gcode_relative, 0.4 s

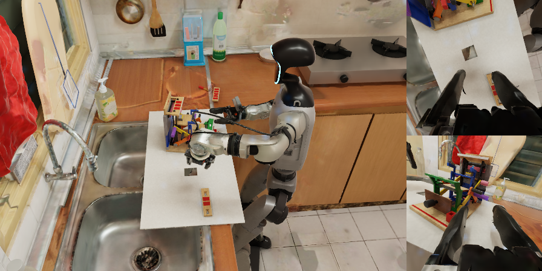R 281 -109 63, 89 45 10, 42 -89 19, 44. L 294 215 106, 11 -36 -93, -98 11 -16, 48. Camera 143 1033 919, 12 -76 -64, -99 -16 0

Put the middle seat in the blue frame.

T1 G91 G1 X0.0 Y0.0 Z0.0 A0.0 B0.0 C0.0 S44.0
T2 G91 G1 X-16.7 Y43.4 Z-26.1 A-5.4 B5.1 C12.3 S47.6
